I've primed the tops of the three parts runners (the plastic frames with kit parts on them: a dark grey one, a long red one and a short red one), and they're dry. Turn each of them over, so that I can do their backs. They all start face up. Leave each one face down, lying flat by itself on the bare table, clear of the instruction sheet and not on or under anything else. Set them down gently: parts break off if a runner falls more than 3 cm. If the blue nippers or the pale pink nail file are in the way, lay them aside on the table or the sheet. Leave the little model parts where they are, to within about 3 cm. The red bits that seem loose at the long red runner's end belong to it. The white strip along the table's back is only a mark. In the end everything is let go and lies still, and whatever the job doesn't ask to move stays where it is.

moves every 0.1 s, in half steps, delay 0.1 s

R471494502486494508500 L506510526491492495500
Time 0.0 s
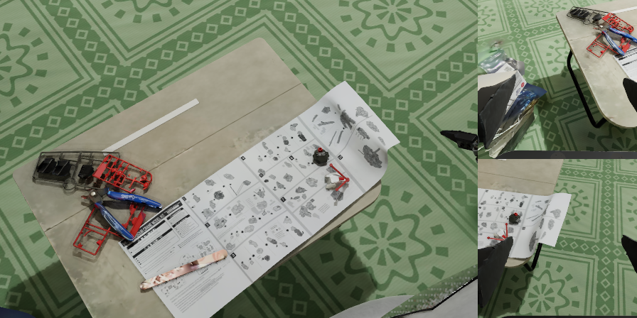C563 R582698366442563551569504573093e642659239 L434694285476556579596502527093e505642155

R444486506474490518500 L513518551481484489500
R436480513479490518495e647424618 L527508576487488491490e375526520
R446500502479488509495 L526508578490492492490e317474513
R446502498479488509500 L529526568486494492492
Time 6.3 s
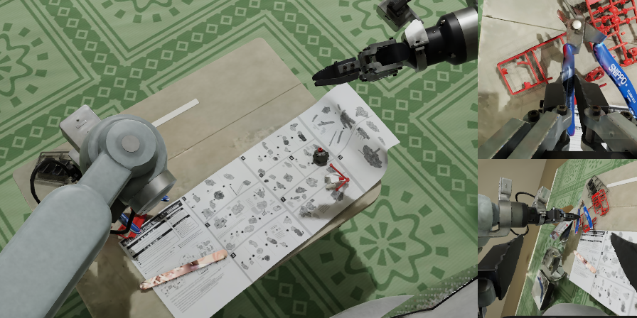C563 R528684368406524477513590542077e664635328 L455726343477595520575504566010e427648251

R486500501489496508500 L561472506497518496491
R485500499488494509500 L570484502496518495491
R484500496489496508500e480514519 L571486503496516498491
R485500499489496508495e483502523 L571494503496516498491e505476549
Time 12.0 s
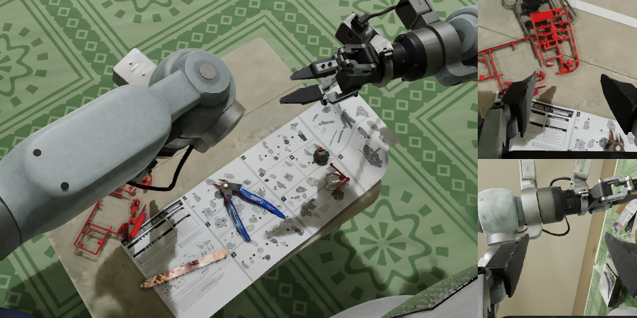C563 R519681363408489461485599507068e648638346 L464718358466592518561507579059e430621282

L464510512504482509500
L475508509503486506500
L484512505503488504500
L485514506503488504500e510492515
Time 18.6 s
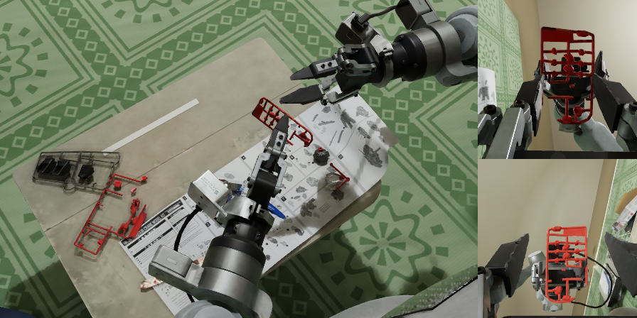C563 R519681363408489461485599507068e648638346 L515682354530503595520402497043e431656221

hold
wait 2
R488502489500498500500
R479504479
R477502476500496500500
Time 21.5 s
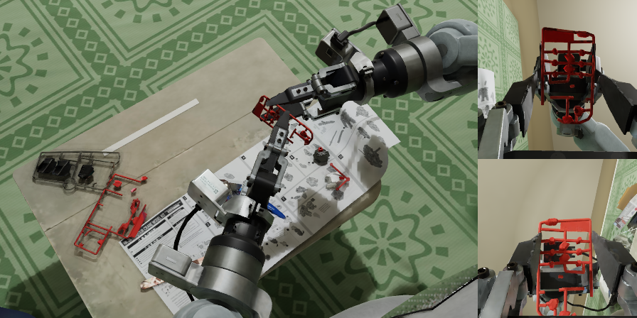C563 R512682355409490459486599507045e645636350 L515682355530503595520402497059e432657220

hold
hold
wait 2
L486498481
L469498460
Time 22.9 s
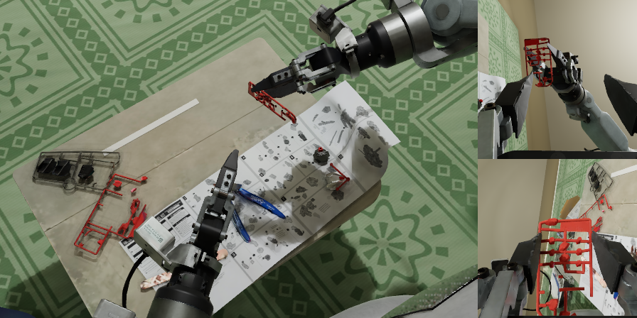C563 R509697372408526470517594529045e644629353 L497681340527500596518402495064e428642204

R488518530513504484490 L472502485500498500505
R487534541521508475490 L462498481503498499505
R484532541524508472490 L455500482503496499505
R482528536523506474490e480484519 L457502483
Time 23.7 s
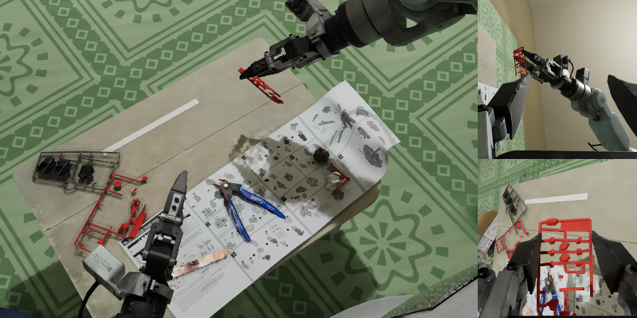C563 R508712390425566495555567550045e638625359 L482681333522498597516402494069e427632197

R486530522523506471490 L469500490503498499500
R484528521523506471490 L468500492503496499500
R486532522523506471490 L473502492500496500505
R486534522523506471490 L474500493500496500505
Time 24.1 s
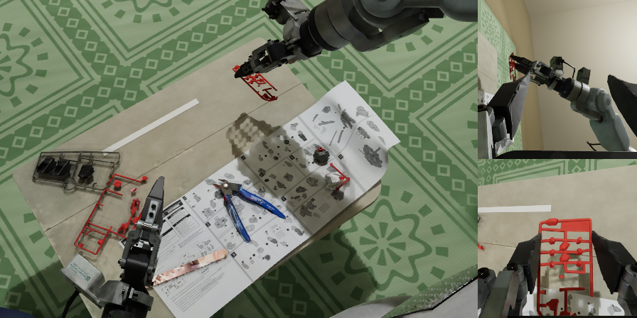C563 R507719397442581512571543555045e630627363 L476681331520496598516401493070e427629195

R487536520523508471490 L475498495503498499505
R487538520523508471490 L478500495503498499500
R489540517523506471490 L477502496501496498500
R490538515522506473490 L480502498
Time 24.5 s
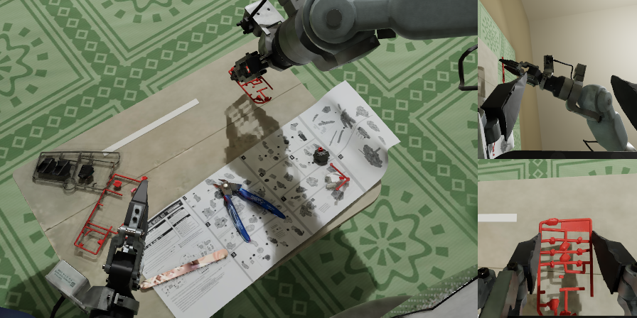C563 R506727402462588529582516555045e617630367 L471681330518494598515401492075e427627195

R492526507513504484490 L488500500
R492524502505502496490 L492500502502498501500
R502526505 L493498505
R500528500 L493498505503498499500
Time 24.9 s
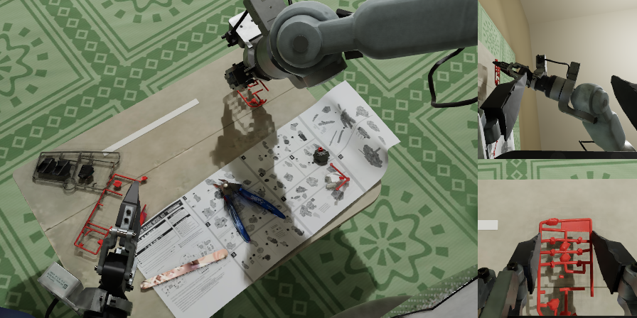C563 R505732404472588538584504554045e608633369 L469681330516494598515401491075e427627194

R496522498 L494498503
R496518498 L496498503
R496514498 L498498504
R496514498 L501498507501498498500
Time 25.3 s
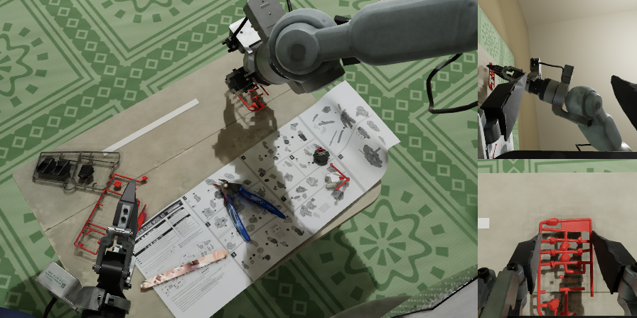C563 R506735405472588538584504554045e607634368 L468681331516493599515401491075e427628195

R496514495 L502498508
R497516494 L502498508
R496512495 L502498505
R497508496 L501496503
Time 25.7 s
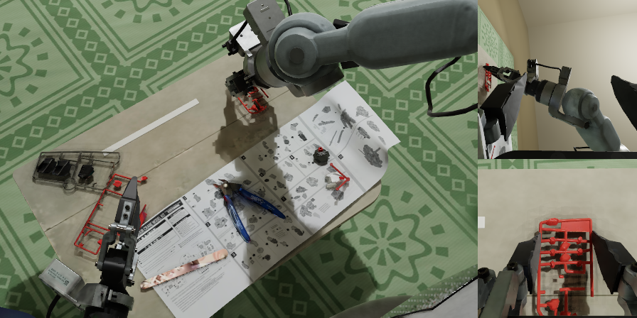C563 R506737405472588538584504554045e607635368 L469681332515493599514401491075e427629195

R497504496
R497504496
R497502496
R497502496
R497502496
R497502496
R497502496
R497502496
R496502498
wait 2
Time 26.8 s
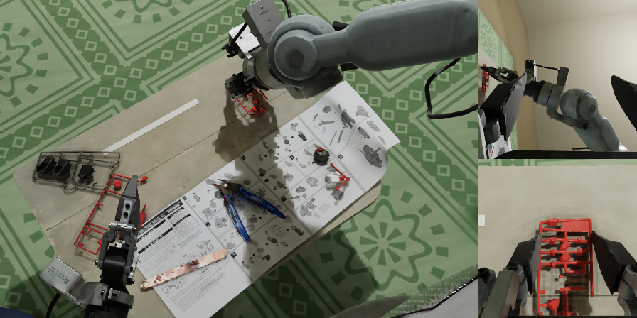C563 R505738404472588538584504554045e606636368 L469681332515493599514401490075e427630195

hold
hold
R500500500500500500517
R500500500500500500517
R500500500500500500514
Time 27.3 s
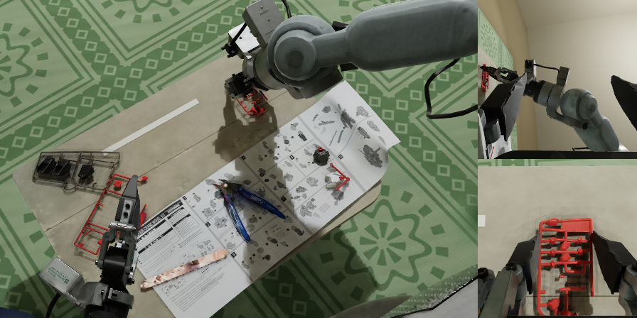C563 R505738404472588538584504554051e606636368 L469681332515493599514401490075e427630195

R500500500500500500505
hold
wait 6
R492474493
R483448489
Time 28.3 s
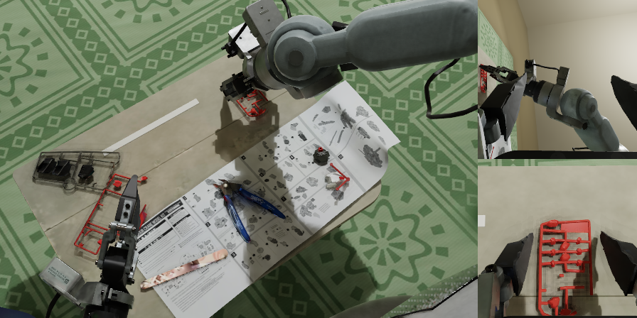C563 R505738404472588538584504554060e606635368 L469681332515493599514401490075e427630195

R447428471501482503500
R423430458503468506500
R421450452503468506508e481494506
R434470454503474504508e477500504
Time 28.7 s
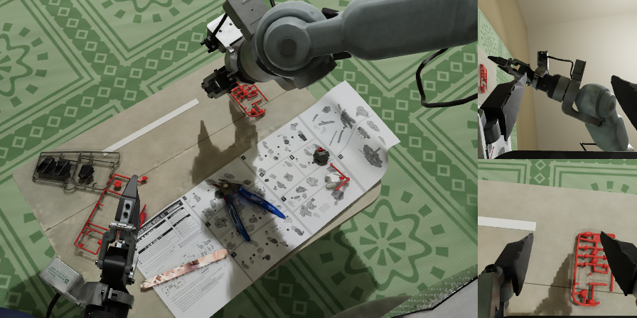C563 R495726398465587534576505565061e604632370 L469681332515493599514401490075e427630195

R440480460500478504505
R458484472501484503500
R460488478504486502505
R449490468504480502505
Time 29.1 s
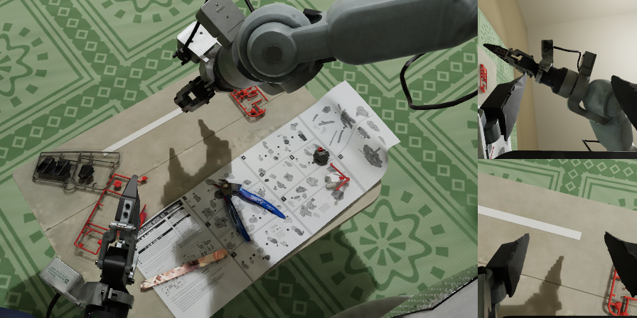C563 R484722391459586530566506575068e599632370 L469681332515493599514401490075e427630195

R438490459501476503500e461482508
R460492478501486503500e470476509
R462494481504486502506
R450498470504480502506
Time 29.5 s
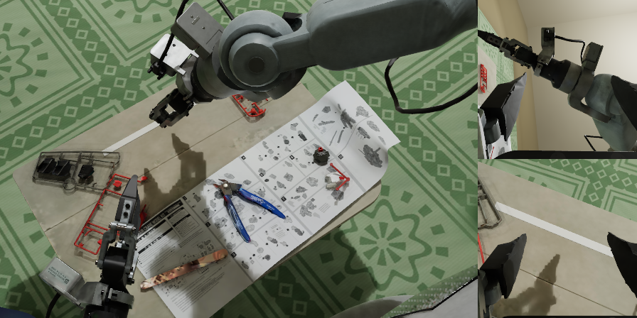C563 R474721385453585525555506583072e593629371 L469681332515493599514401490075e427630195

R439496462503476504500
R461496479502486501500
R463500480502486501505e464478503
R448502469503478504505e455476503
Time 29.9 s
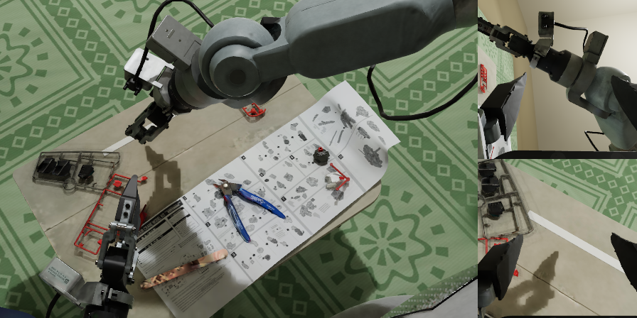C563 R464721378448583519543507590078e586629371 L469681332515493599514401490075e427630195

R442502468505476503500
R445508472504476502500
R451510473503478504500
R462510481504482502500
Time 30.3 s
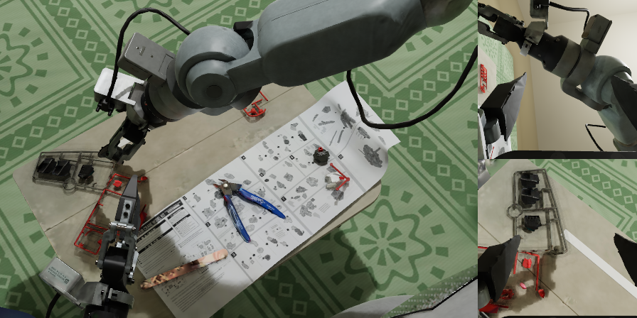C563 R452722371443582510526506597082e577626371 L469681332515493599514401490075e427630195

R475506488502488501500e470486497
R477508492502488501500e472484496
R481510497504488502500
R486514497504490502500
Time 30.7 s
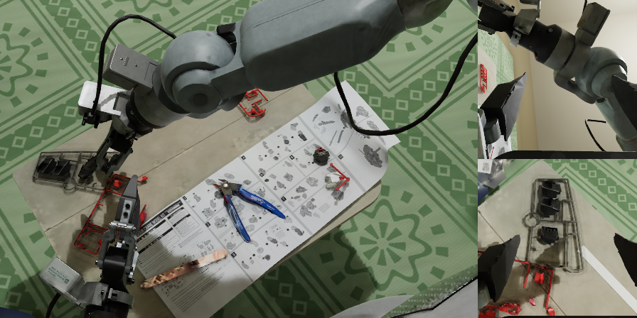C563 R446724368441581505515505599082e571625370 L469681332515493599514401490075e427630195

R488510498502492501500
R490510497
R492508498500496500500
R494508494500494500500
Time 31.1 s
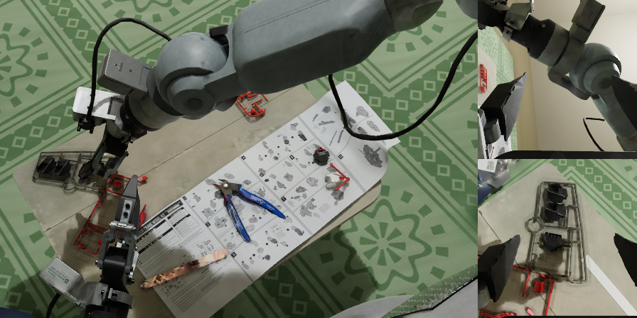C563 R443726367440580502509504599082e568625369 L469681332515493599514401490075e427630195

R494508499502494501500
R494508499
R496508498500496500500
R497504496
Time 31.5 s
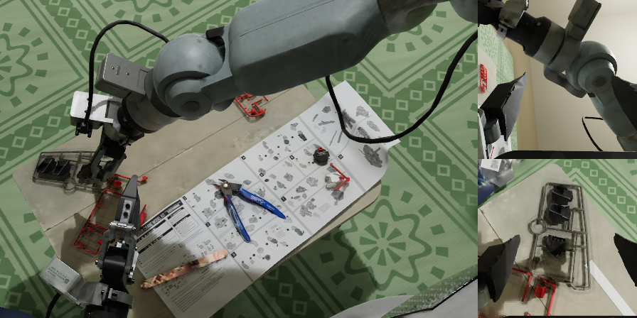C563 R442728366439580500506504600082e567625368 L469681332515493599514401490075e427630195

hold
hold
hold
R499518502
R497532501501500503500
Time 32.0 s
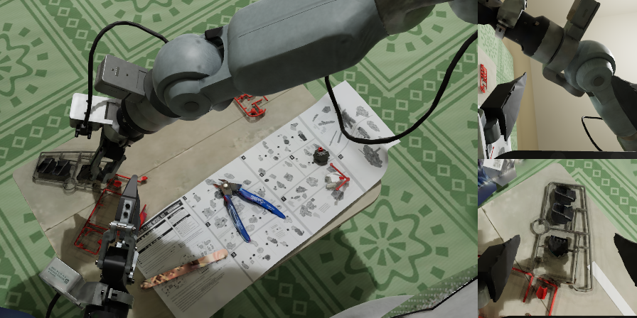C563 R441728366439580500505504600082e566626368 L469681332515493599514401490075e427630195

R499538497
R502532496
R498518499
R500516500e504524493
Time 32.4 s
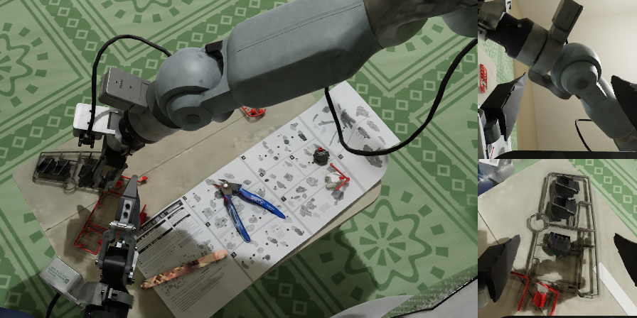C563 R441734365439579500504504600082e565629367 L469681332515493599514401490075e427630195

R500514500e506526494
R503514499
R502512505
R500512504
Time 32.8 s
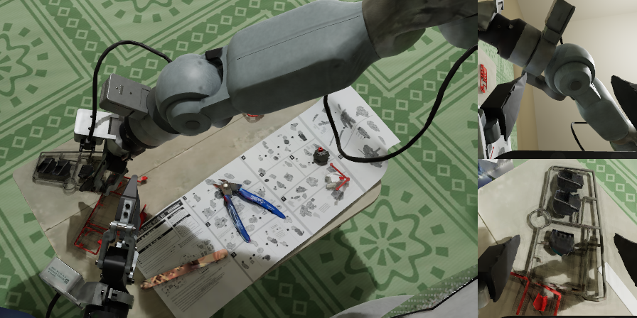C563 R441737365439579500504504600082e565633366 L469681332515493599514401490075e427630195

R500512500
R501510498
R503506499500500500460
R500502500500500500460e505510498
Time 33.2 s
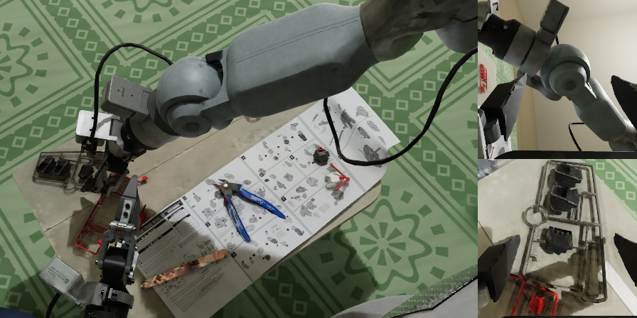C563 R441739366439579500505504600078e565634365 L469681332515493599514401490075e427630195

R500502500500500500460
R504502502498502499460
R505502503500502500460
R505502503500500500460
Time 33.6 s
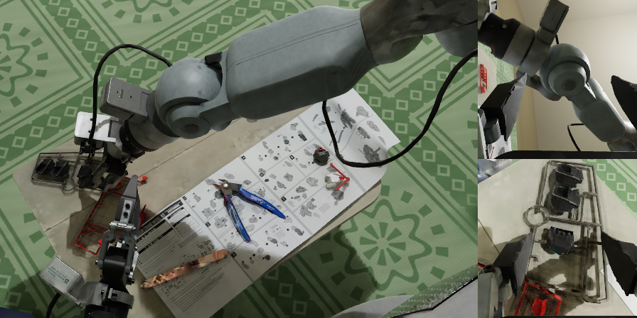C563 R440739365438579500504503600061e565635365 L469681332515493599514401490075e427630195

R504502502
R504502502
R503502504
R503502504
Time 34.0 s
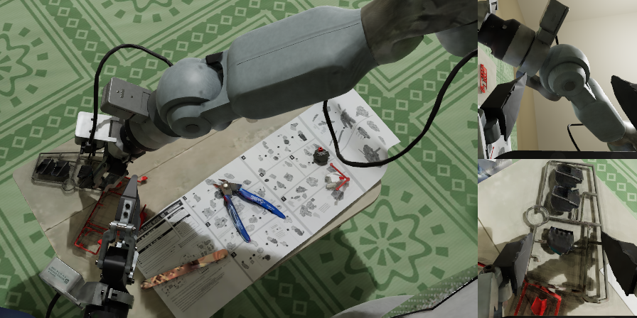C563 R440739365438579500504504600061e566635365 L469681332515493599514401490075e427630195

R503502504
R503502504
R504502502
R504502502
R504502502
R504502502
R504502502
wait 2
R508474498
R512446495
R521412478484504509490
R534396459470508518490
R551406457464508519490
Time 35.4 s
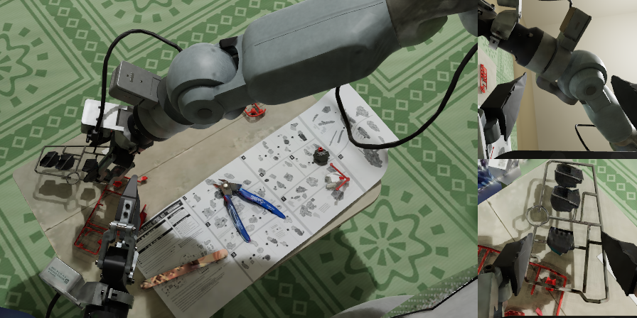C563 R446728363436577496507511599061e574631368 L469681332515493599514401490075e427630195

R551412448463508521490e610508508
R550424450466508520490e606518499
R551434448464508519490
R547440453464508519490
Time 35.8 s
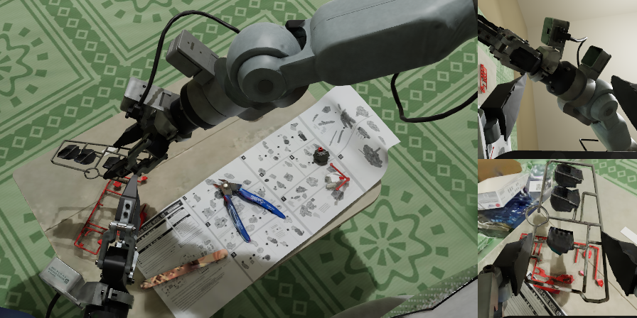C563 R457714354426565483511537592061e597632370 L469681332515492599514401490075e427630195

R546444457464508519490
R543450460464508519490
R541452463464508519490
R539458467464510519490e568524471
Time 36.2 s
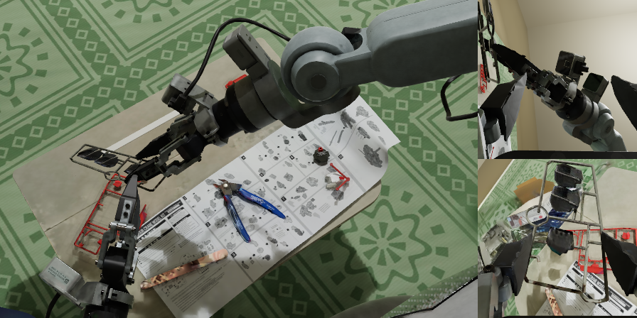C563 R467704345417549472510561579061e613634367 L469681332515492599514401490075e427630195

R537460470465510517490e563526468
R534462471465510517490
R530462475466510520490
R529468477464508519490
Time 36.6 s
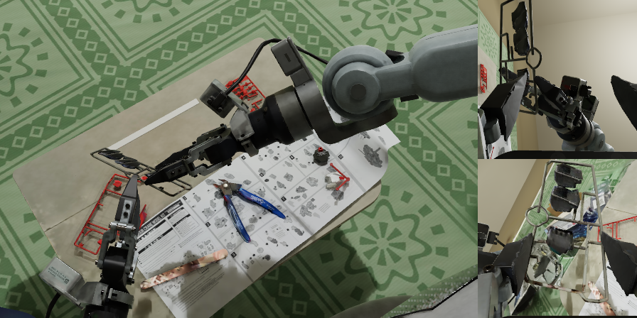C563 R474696338410530468506580560061e626638361 L469681332515492599514401490075e427630195

R527470480465508517490
R525470484465510517490
R523470483465510517490
R522472485465510517490
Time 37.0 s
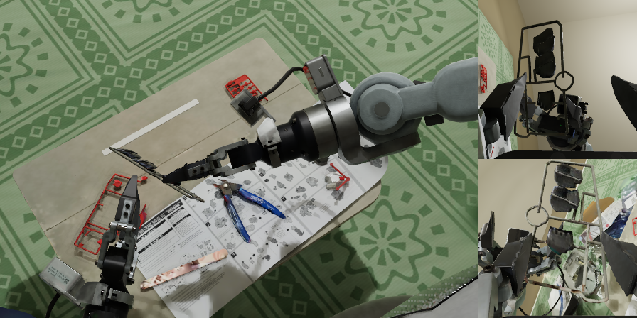C563 R480690333406510469498593537061e633641356 L469681332515492599514401490075e427630195

R518472487465510517490e522530469
R514474492465510517490e517534468
R510470494465510517490
R504482497481506510490
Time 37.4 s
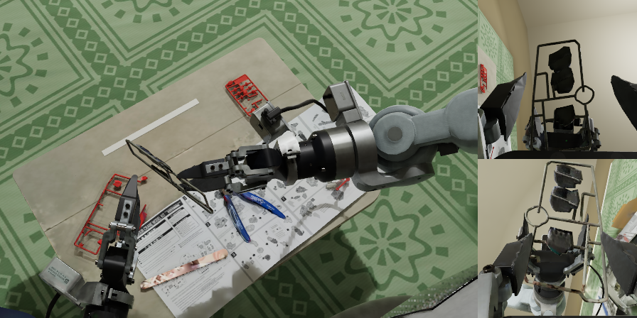C563 R483684330403491475488599512061e637646351 L469681332515492599514401490075e427630195

R498492499495502504490
R495490504
R495492504
R496492503
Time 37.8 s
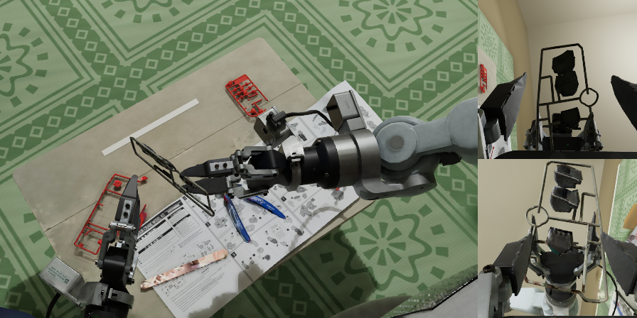C563 R484683330403488477486599507061e637647350 L469681332515492599514401490075e427630195

R495492502
R495492502
R496492503
R496494503
R496494503
R496492503
R496492503
R496494503
R496492503 L511500513503498499500
R496492503 L522500521504500500500
R496494503 L526500523
R496492503 L515504518
R496492503 L512502511
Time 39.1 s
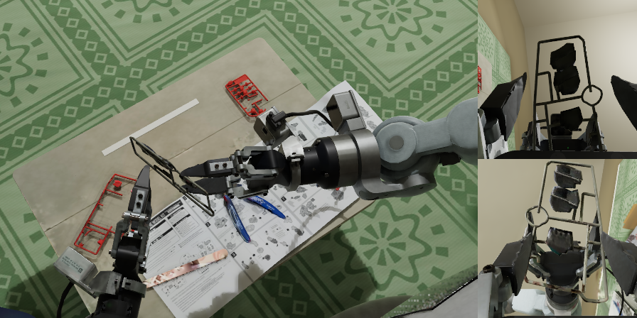C563 R484683330403488477486599507061e637647350 L473681336515491598514402489075e428635197

R496492503 L509502509
R496492503 L508500511
R496494503 L509500512
R497494501 L510500510
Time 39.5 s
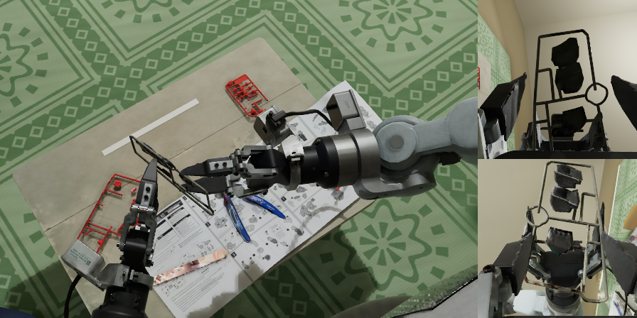C563 R484683330403488478486599507061e637647350 L475681338515491598514402489075e428637198

R497496501 L510500510
L509500509
L506498506503500499460
L502500501503500499460
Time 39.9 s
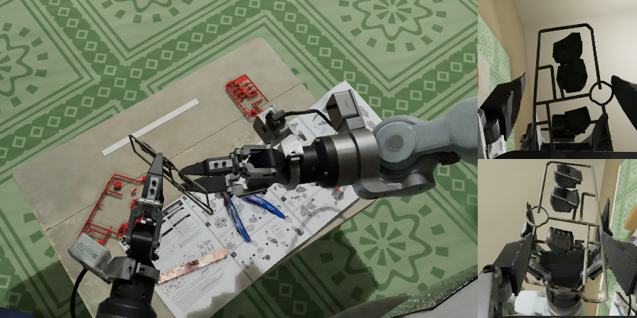C563 R484683330403487478485599507061e637648350 L476681340515490598514402488071e428639200

L500502500500500500460
L500504500499500502460
L500504500499500502460
L500504500500500500460
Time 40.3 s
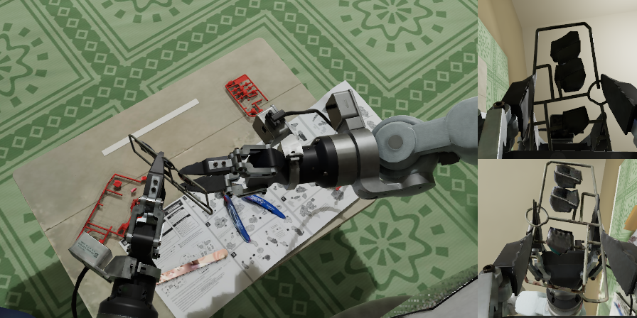C563 R483683330403487478485599507061e637648350 L476680340514489598514402487058e429640200

L500504500
L500504500
L500504500
L500504500
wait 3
R501498498500500500524
R501498498500500500524
R500500500500500500521
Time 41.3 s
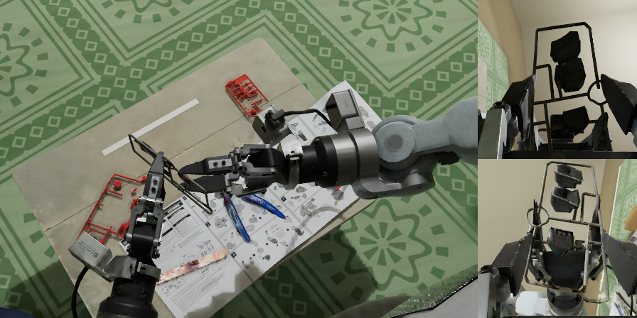C563 R483682330403487478485599507070e637648350 L476681340514489598514402487058e429640200

R501506503500500500508
R501508503
R502510501
R502508501
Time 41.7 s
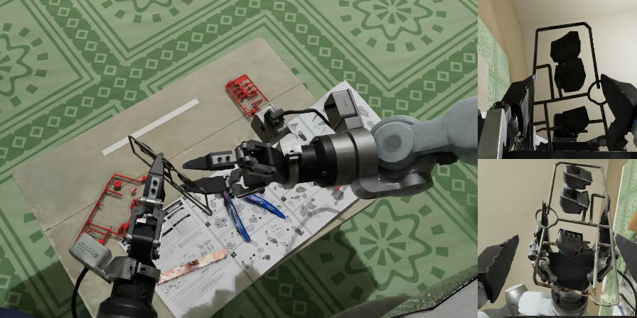C563 R483681330404486478484598507084e637648350 L476681340514490598514402488058e429640200

R502508501
R519508520
R535508540
R550512555 L501516523487502511490
R556510551503500495500 L502534547476502523490
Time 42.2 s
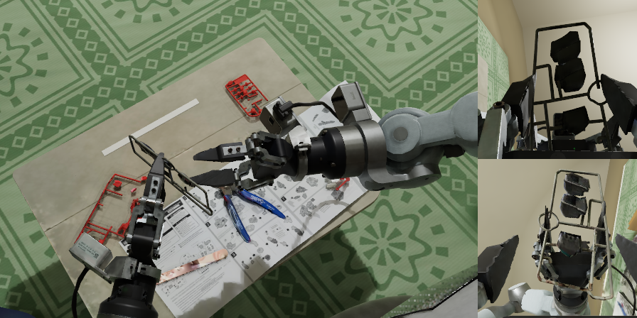C563 R487681334404485477483598506084e639645349 L476682341515492599515402490058e428640201

R561508547503498495500 L500530557478502524490
R562504545 L504532559479502521490
R550508537504498497500e529482484 L503526549484502516490
R552506533502498496495e530482482 L499530547481502517490
